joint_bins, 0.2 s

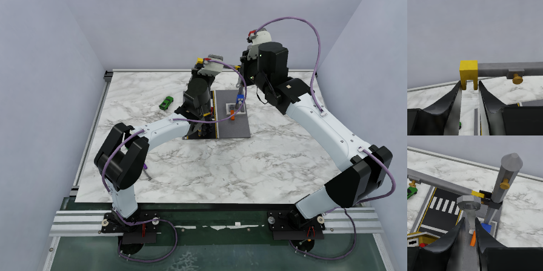R joints 28 91 89 -18 12 3, 446 -103 318, 91 25 -33, 27 -96 2, 10. L joints -41 106 74 44 -40 23, 487 51 294, 99 1 16, 5 -96 -27, 18. Camera -108 40 840, 49 -1 -87, -1 -100 0

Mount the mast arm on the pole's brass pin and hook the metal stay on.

128 128 128 128 128 128 0 128 128 128 128 128 128 0
